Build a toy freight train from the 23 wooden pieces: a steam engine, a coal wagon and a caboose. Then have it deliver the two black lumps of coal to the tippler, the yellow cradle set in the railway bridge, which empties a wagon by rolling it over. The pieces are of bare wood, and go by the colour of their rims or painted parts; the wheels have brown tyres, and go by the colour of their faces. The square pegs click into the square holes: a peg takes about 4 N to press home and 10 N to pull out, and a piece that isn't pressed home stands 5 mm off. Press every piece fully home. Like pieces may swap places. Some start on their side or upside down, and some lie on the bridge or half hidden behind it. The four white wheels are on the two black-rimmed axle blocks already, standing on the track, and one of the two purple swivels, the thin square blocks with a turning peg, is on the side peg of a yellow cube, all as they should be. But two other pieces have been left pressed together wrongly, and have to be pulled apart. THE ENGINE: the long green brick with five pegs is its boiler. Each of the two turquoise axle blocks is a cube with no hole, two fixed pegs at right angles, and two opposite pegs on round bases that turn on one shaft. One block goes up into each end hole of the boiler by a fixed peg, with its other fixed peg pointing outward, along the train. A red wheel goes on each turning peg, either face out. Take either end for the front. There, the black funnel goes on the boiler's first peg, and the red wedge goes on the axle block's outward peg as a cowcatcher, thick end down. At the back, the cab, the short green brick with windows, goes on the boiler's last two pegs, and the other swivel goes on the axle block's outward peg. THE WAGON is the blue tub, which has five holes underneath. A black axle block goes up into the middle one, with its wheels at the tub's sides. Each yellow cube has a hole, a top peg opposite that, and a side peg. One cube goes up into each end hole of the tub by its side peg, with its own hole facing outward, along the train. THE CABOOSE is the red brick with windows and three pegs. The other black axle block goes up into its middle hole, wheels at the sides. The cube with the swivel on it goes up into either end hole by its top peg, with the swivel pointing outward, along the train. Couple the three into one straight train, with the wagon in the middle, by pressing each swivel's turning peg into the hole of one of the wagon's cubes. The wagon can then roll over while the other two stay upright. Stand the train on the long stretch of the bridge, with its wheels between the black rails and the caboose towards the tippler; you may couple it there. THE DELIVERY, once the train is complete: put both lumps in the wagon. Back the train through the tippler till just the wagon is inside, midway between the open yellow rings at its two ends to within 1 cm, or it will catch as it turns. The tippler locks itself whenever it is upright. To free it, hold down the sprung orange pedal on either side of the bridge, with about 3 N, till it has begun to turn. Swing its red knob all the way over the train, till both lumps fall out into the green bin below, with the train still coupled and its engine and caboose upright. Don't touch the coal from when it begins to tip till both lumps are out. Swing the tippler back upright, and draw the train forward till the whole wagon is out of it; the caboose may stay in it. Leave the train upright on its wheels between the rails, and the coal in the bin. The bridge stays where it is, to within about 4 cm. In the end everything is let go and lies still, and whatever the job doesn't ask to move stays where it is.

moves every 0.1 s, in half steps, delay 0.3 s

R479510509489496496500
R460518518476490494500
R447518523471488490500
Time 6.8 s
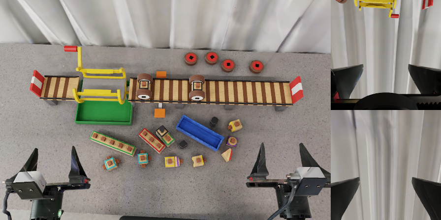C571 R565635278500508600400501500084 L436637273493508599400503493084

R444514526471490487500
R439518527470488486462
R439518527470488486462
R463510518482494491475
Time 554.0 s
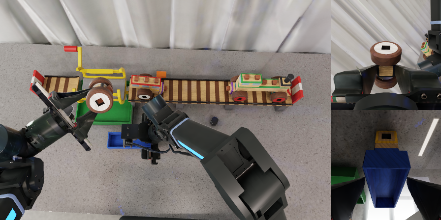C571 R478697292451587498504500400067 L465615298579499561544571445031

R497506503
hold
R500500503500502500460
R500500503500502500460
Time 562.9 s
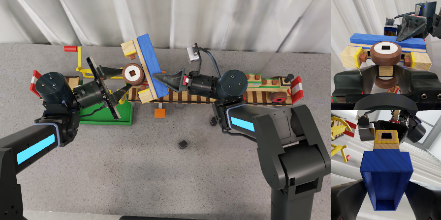C571 R490641323402492516501408460052 L478641322587512548543532416031

R453514422498460494490 L538494484509526498490
R452514420498460494490 L539494481502522493490
R451516419498458494490 L538494477498514491490
R452514420498458494490 L538494477496512493490
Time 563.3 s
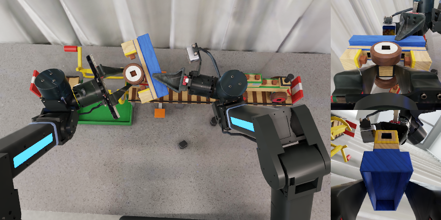C571 R490642323402492516501408460052 L478641323587514548540538416031

R452516420498458494490 L539494478501514494490
R454516419499460493490 L539494478502516496490
R454518419499460493490 L539496478502516499490
R454518419498460494490 L539494478502516499490
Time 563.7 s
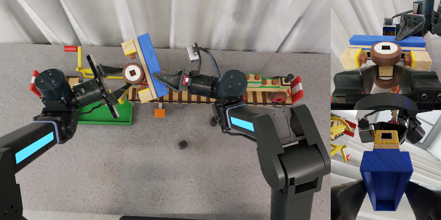C571 R490641323402492516501408460052 L478641323587512547540536416031

R452514420498460494490 L539494478504516499490
R452514420498460494490 L537492479504516499490
R453514422499460493490 L537492479504516499490
R453514422499460493490 L537492479504516499490
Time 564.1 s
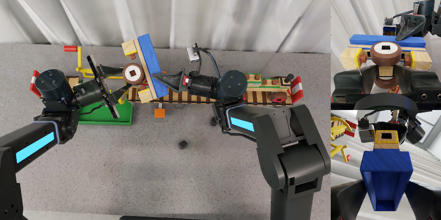C571 R490642323402492516501408460052 L478641323588512547540535415031

R453514422498460494490 L539492478504516499490
R453514422498460494490 L539492478504516499490
R463512437499466496490 L523494478502508499490
R471510449499472496490 L512496477498502501490
R477508460499478496490 L505498478498500501490
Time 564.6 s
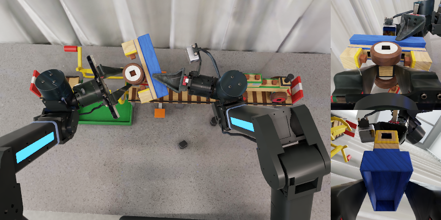C571 R490642323402492516501408460052 L478641323588512547540535415031

R483508470497484497490 L500502482498498501490
R488508479499490498490 L498502486500498503490
R493504488499494498490 L497500490500498503490
R496502495499498498490 L494500492500498503490
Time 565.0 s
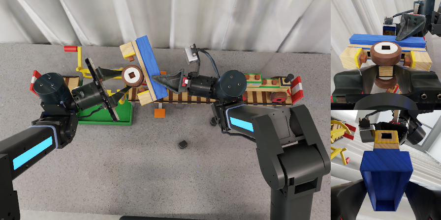C571 R489642321401492513502408460052 L477641321586514549543534416031

R501502502497500500490 L489502493498496501490
R501502504 L491502495
R502502506 L490502498498488504490
R504504505 L490502498497482505490
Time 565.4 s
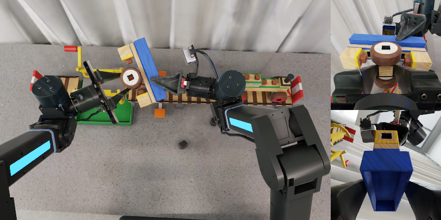C571 R488642320401493511502408460052 L477641320585515551544534417031

R504504505 L492502496495478507490
R504504505 L493502498492478506490
R504506505 L494502499495486504490
R503504503 L496502498497494503490
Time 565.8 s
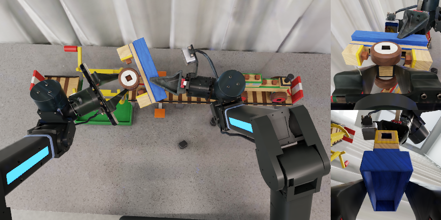C571 R488641320401493510503409460052 L475641319580518557550534420031

R500504503 L497502497
hold
hold
hold
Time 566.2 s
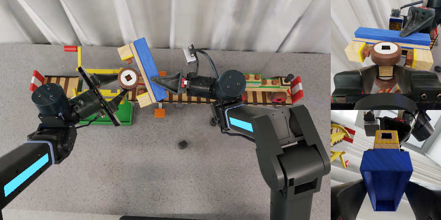C571 R489642320401493511502408461052 L474641319575521562555533423031

hold
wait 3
R500500500 L507498505
L515494511501502502490
L519494510
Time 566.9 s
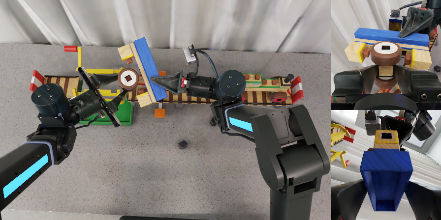C571 R489642321401493511502408461052 L474641319575522562555533423031

L516494510
L512498505
L510498502
R500500500502500499490 L512496495
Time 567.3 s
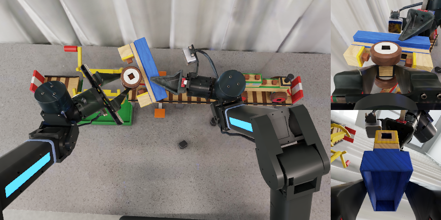C571 R489642321401493511502408461052 L476641320575522562554534423031

R501500502500502500490 L514494488499502498490
R501502502 L516494484499506498490
R503500503 L517492483500508497490
R501500504 L513496484500508497490
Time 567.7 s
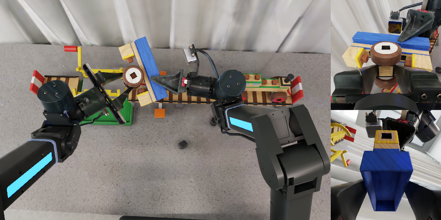C571 R489642321401493512502408462052 L478640320575522563554534423031

R502500506 L511496485500508497490
R502500509 L515494487500508497490
R503500510498506501490 L518494490500508497490
R502500509498506501490 L518496493503516495490
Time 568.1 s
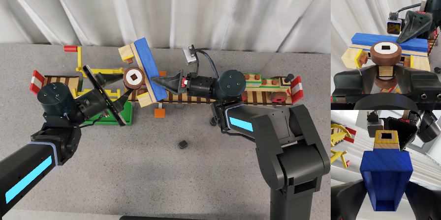C571 R489642321401493511502408461052 L478640319574523563554534423031

R502500509498506501490 L517496496504524492490
R501500504 L516496497505532491490
R500498500501502502490 L513498497507536489490
L512498495507536489490
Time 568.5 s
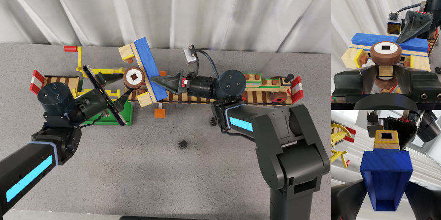C571 R489642321401493512502408461052 L478640319575522562554535423031

R499498496 L511496491505524493490
R499498496 L509496490503514497490
R499498496 L509496490503510497490
L511496491500510497490
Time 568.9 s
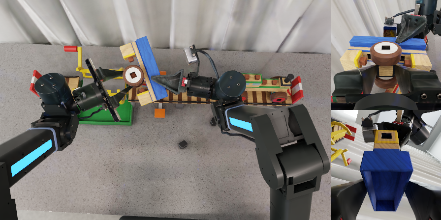C571 R489642322401493514502408462052 L478641321584516551544534417031

L511496491500508497490
L509496490500508497490
L508496491500508497490
L508496491500508497490
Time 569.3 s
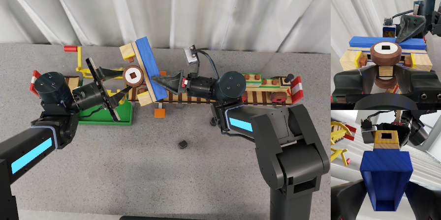C571 R489642321401492514502408461052 L478641321586515549542535416031

L508496494500506497490
L506496492
L505496493
L505498493
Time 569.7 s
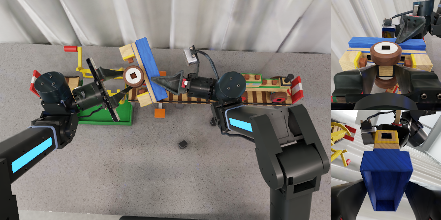C571 R489642321401492513502408461052 L478641321586515548541535416031

L505498493
L505498493
L505500493
R496502498500496497490 L507500499502508499490
R494502492500494497490 L507500505503514497490
R486504483502490499490 L513500503501516492490
R479504471502486499490 L520498499497514487490
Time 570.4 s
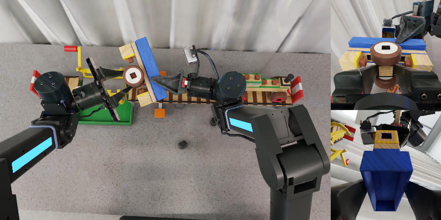C571 R489642321401492513502408461052 L479640321587514548541535416031

R474504462502482499490 L523496496496504493490
R470506457503480497490 L523494494496498498490
R466506453503476497490 L525494492
R466508453503476497490 L526496494496498501490
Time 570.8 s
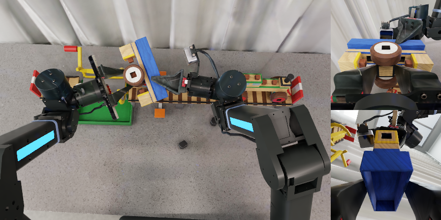C571 R489642321401493512502408462052 L479641322590510542537533413031

R464508447505474496490 L528494493502502506490
R463510443505472496490 L530494493507506512490
R459512438503470495490 L533494493512508514490
R461512441503472495490 L532494494510508512490
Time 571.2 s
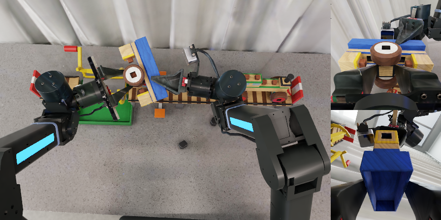C571 R489642321401493512502407462052 L479640321589511545539533414031

R460512442502472496490 L530496496511512507490
R461512444502472496490 L529496497511518501490
R461510444502472496490 L530494496506514495490
R460510440499470496490 L529496491499506493490
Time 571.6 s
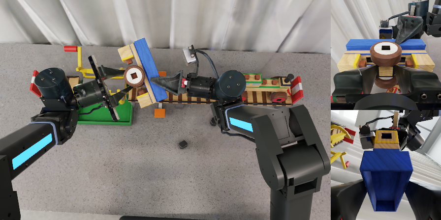C571 R489642320401493511503408461052 L479640321589515544537536414031

R460510437499470496490 L528494490498504494490
R460510440499470496490 L528494490
R461510441502472496490 L528494493502506499490
R461508441502472496490 L528494493503506500490
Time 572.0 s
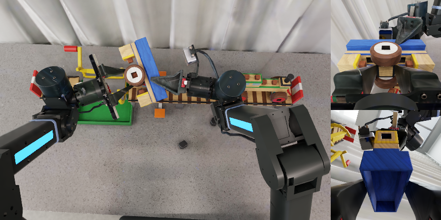C571 R489642321401493511502408461052 L480640321590513542536537414031

R460508442502472496490 L529494494503506500490
R460508442502472496490 L528494493502506499490
R460508442502472496490 L528494493502506499490
R460510442502472496490 L529494494503506500490
R460510442502472496490 L529494494503506500490
R461510441502472496490 L528494493503506500490
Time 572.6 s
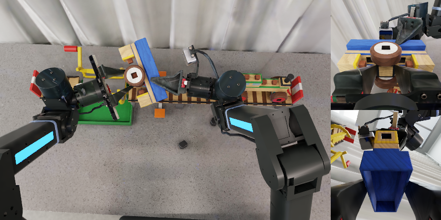C571 R489642320401493511502408461052 L480640321590512543536536414031

R473506458500480497490 L519496495499504496490
R481504471502486499490 L512500495495502494490
R489502481502490499490 L506500498494500492490
R493500488502494499490 L504500499492500491490
R496500493503496500490 L500502500491500492490
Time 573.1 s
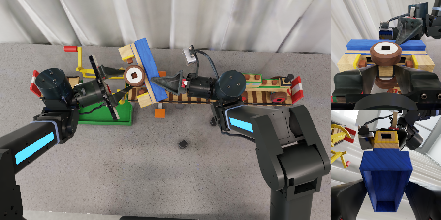C571 R489642320401493511502408461052 L480640321590512543536536414031

R500500497503498500490 L497502500492498494490
R501498502506500501490 L496504501491498495490
R505498506506502501490 L494504502497498503490
R508498509506504501490 L493504504502498512490
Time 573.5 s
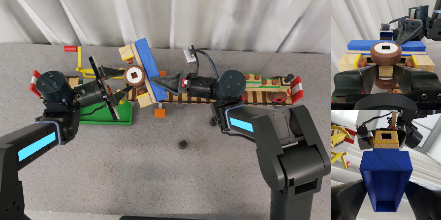C571 R489642320401493511502407463052 L480640321590509543538533414031

R510496512506506501490 L491506505508496519490
R513496518506508501490 L489506506512496524490
R511496517504508502490 L491508508505494509490
R511498517501510502490 L492508509496494495490
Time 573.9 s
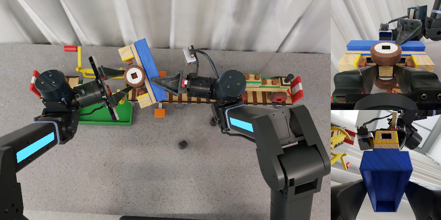C571 R489642320401493510503407463052 L480640321590510542537533413031

R511498517501510502490 L492508509495494494490
R511498517501510502490 L491508508495492497490
R511496517501508502490 L491506508497492500490
R511496517501508502490 L491506508497492500490
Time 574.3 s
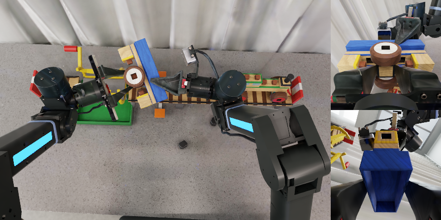C571 R489642320401493510503408461052 L479640320590512541534537414031

R510496518501508502490 L491506508497494503490
R511498517501508502490 L491508508497494503490
R510498515501508502490 L491508508496494501490
R510496515501508502490 L491506508496494501490
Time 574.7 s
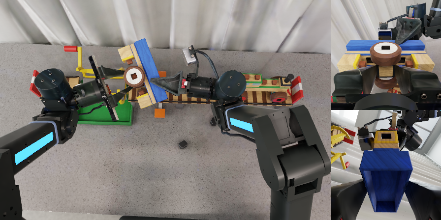C571 R489642320401493510503408461052 L479640320590511542535537414031

R510496515501508502490 L491506508498494501490
R510498515501508502490 L492506506498494501490
R502498506501502502490 L495502504498496501490
R497500497500498500490 L498502501501500502490
R497500497 L498502501500500500516
L498502501500500500516
L498502501500498500514
R495500491 L495504509500494503500
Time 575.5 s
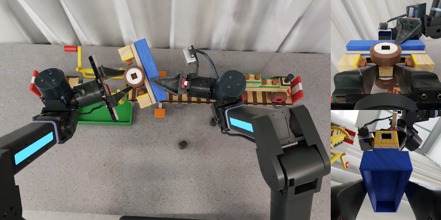C571 R489642320401493510503408461052 L480640321590512542535536414031

R495500491 L493504511500492503500
R495500491 L493504511500492503500
R495500491 L493504511501492502500
R496500493 L493504511501494502500
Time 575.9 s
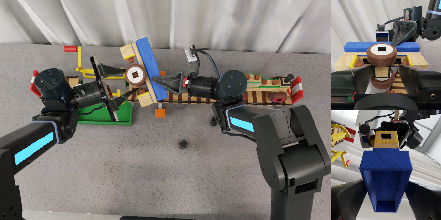C571 R489642321401493512502408462052 L480640319591511539533535413046

R496500493 L495504509501494502500
R498500491 L474502500500494503500
R498500491 L457498492501496504500
R498500491 L450494490505498506500
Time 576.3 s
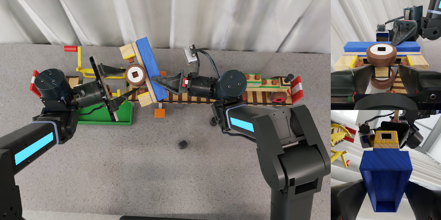C571 R489642321401493512502408462052 L480640319591511540534536413046

R498500491 L458492493510500509500
R501512520506502492490 L475494508518502516500
R504520546510508484490 L485490523526504522500
R512532565512512477490 L494490534533504527500
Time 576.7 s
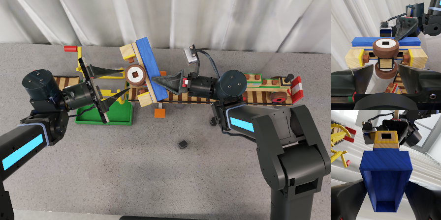C571 R489642321401493511502408462052 L473640319590513542535538414046

R518540568514514473490 L495494541533502530500
R523540562515510472490 L499498545534502532500
R522542552516508469490 L500498544534502532500
R526542538514502467490 L500500541534504532500
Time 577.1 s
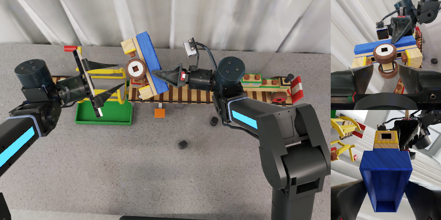C571 R490645329401502515492411456052 L470637323589518542527555421046

R528540531514498467490 L499502537534508532500
R534536519513494469490 L500508528533514530500
R535534507513492469490 L499514521530518530500
R536528493511486470490 L502518514529522528500
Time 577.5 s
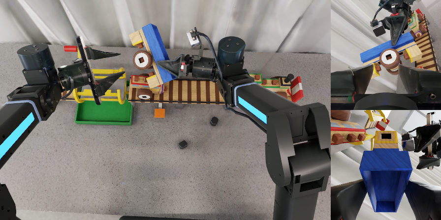C571 R495650339404518521473419448052 L471637330586525544513573433046

R537522485510482471490 L502518512529524528500
R538514474507478474490 L502520509530526527500
R539508465505476475490 L502520509530528527500
R540498454505472478490 L502520509529528528500
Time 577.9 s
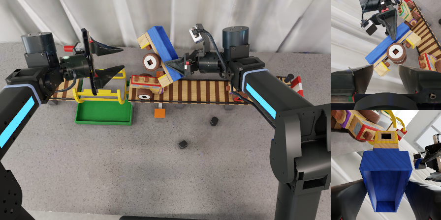C571 R501655341409536519460430440052 L471639334586533539492585447046

R537492448503470482490 L502518506527526527500
R524494460500478490490 L501516502518518519500
R516494460499480496490 L500514503516514516500
R513490463497482497490 L499512506514514514500
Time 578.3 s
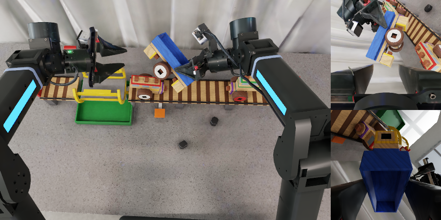C571 R509655337414550510458441431052 L472641336586540531471589465046

R516486463499482498490 L501510507514514514500
R513486469497486500490 L499510506512512511500
R508490475496490501490 L498510504509508508500
R506492479497490500490 L498510504510508509500
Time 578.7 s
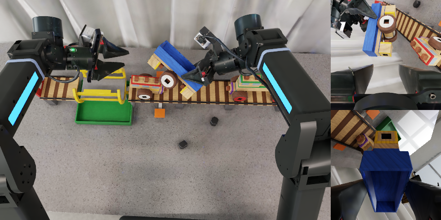C571 R512653331417556501462446425052 L472643336585545526460589477046

R509494480499490498490 L499508506512510511500
R511496478500490497490 L501508507513512513500
R509496480500490497490 L499510506513512513500
R506492479500490497490 L498512504510510512500
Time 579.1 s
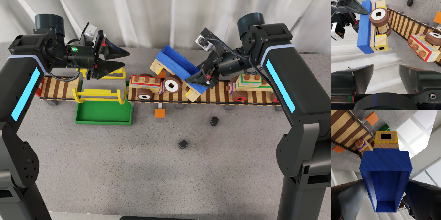C571 R515652328419559497466449421052 L472644336584548524454588485046

R502490483498492501490 L500508503506506508500
R500490487495496504490 L500506503
R497488490495498507490 L500504503
R495492491494500505490 L498504504
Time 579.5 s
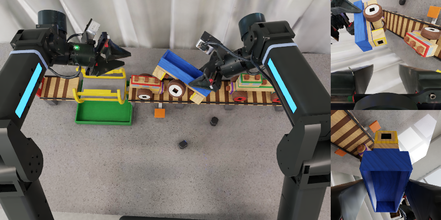C571 R517653326423564494468453418052 L472645337583552521448585493046

R495492491492500506490 L498502504
R495492491492500506490
R496494493495500507490
R496496495497500505490
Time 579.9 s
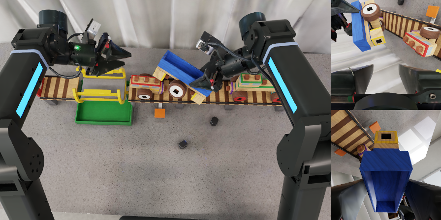C571 R517652326423564493468454417052 L472646337582552521447585495046

R497496497
R497496500
hold
hold
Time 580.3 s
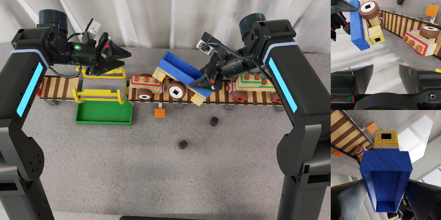C571 R517652325422562492469451418052 L472646337582553521447585495046

hold
hold
R508512501508494488490 L501508504510510509500
R517522502516488476490 L501514507518520519500
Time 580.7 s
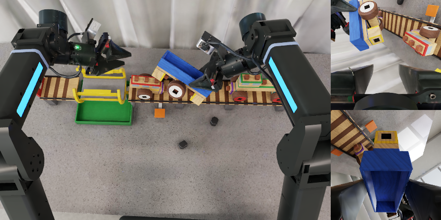C571 R516651325422562492470451418052 L472646337582553521447585495046

R524534504523486465490 L504518505525526524500
R529534507525484464490 L506518501523528525500
R531528513526484463490 L504518505526528525500
R534524516529484463490 L503520503526528525500
R534520519528484461490 L503520503525528526500
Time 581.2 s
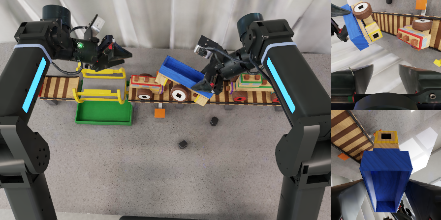C571 R519656325431571492470461413052 L472648339578559518439578511046

R535516520526484463490 L502518506525528526500
R537514519525486464490 L502518506526528525500
R538510521523486465490 L502520506525528524500
R532512520521488469490 L504518507525528524500
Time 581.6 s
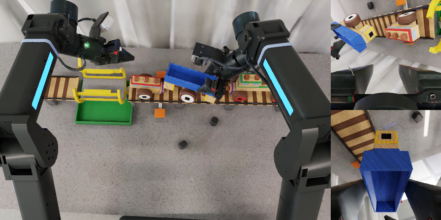C571 R523660326445583496473478406052 L472651340572567516432566531046

R530516517518490472490 L505518506523528525500
R523526515513494479490 L504518505525528526500
R519536513510498484490 L502518506526528525500
R512524511508500491490 L502518506524530522500
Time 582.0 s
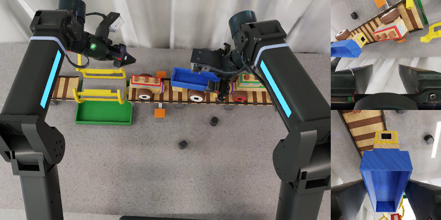C571 R528663329461592502480494402052 L472654342564575516430548553046

R509510508506500492490 L501516504522530521500
R506500508505500493490 L500516497518534519500
R508498506503502495490 L501524492513538518500
R507498505503502495490 L500526484508540516500
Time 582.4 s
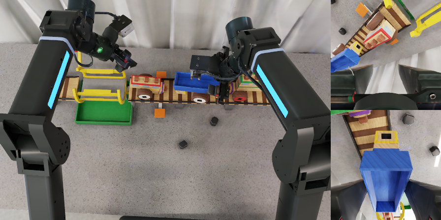C571 R531669330468594505483500401052 L473658343553583517437525573046

R507498505503502495490 L501528479506542516500
R507498505503502495490 L502524477506542516500
R503496503 L501524476506542516500
L502524477504540515500
